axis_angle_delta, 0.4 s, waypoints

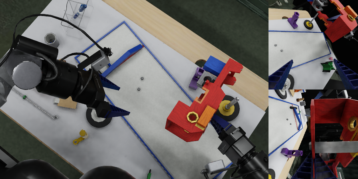R 414 -52 182, 21 97 -14, 13 11 99, 5. L 303 155 203, 40 -73 -55, -46 -68 57, 102. Camera 146 -2 1197, 19 14 -97, 59 -81 0

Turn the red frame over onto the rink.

right position: 0.0 0.0 0.0; gripper: 0.0
left position: -1.1 -3.7 -0.1; rotation: 0.48 -0.76 -0.45 27.3; gripper: 10.3
